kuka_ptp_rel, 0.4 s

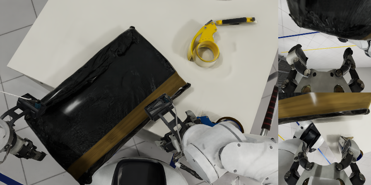R joints -10 -44 13 -134 -20 45 87, 295 -80 86, 23 21 -95, 65 -76 -1, 120. L joints 174 -4 -175 -136 1 13 -88, 222 343 83, -7 3 -100, -46 -89 1, 120. Camera 231 15 760, 24 2 -97, 8 -100 0

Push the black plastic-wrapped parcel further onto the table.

R: PTP_REL {A1 6.15, A2 -10.16, A3 -9.84, A4 7.51, A5 5.22, A6 1.78, A7 -1.16}
